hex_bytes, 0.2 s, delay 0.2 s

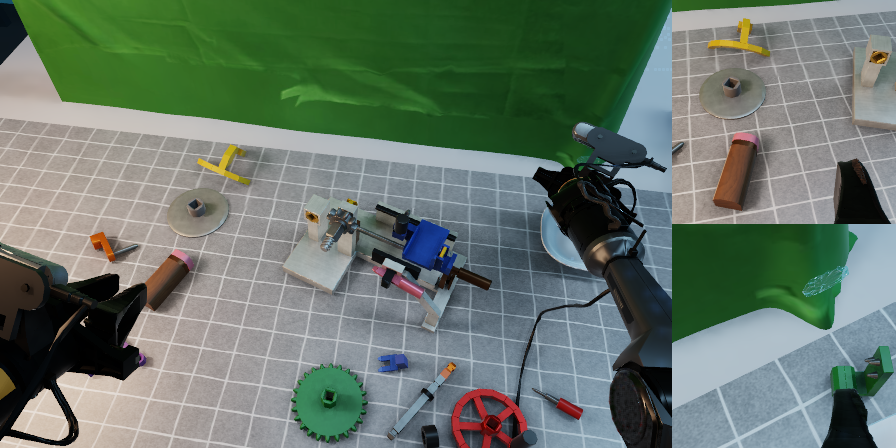R 394 591 482, 48 62 62, 79 -1 -61, 29. L -210 419 214, 31 52 80, 93 -2 -36, 27. Camera 661, 0 82 58, 100 0 0

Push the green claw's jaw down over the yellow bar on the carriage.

800800800800800800B5E8027FF8047FE8037EFBC5
